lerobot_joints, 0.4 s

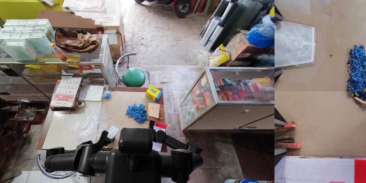R joints -15 -40 65 -109 -116 15 -77, 233 -110 19, 0 0 -100, -23 -97 0, 40. L joints 8 67 -65 -106 47 -9 25, 239 244 9, 64 -31 -70, -43 -90 1, 83. Camera -13 -4 1361, 48 1 -88, 5 -100 2
{"right_j1.pos": -15.4, "right_j2.pos": -40.3, "right_j3.pos": 64.8, "right_j4.pos": -108.6, "right_j5.pos": -116.4, "right_j6.pos": 14.9, "right_j7.pos": -77.0, "right_grip.pos": 38, "left_j1.pos": 8.0, "left_j2.pos": 66.9, "left_j3.pos": -64.7, "left_j4.pos": -106.1, "left_j5.pos": 46.9, "left_j6.pos": -9.2, "left_j7.pos": 25.2, "left_grip.pos": 78}

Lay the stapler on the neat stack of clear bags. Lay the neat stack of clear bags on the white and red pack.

{"right_j1.pos": -15.5, "right_j2.pos": -42.1, "right_j3.pos": 63.4, "right_j4.pos": -114.1, "right_j5.pos": -118.7, "right_j6.pos": 14.2, "right_j7.pos": -81.1, "right_grip.pos": 0, "left_j1.pos": 7.9, "left_j2.pos": 68.6, "left_j3.pos": -64.5, "left_j4.pos": -108.6, "left_j5.pos": 47.5, "left_j6.pos": -8.2, "left_j7.pos": 26.2, "left_grip.pos": 40}
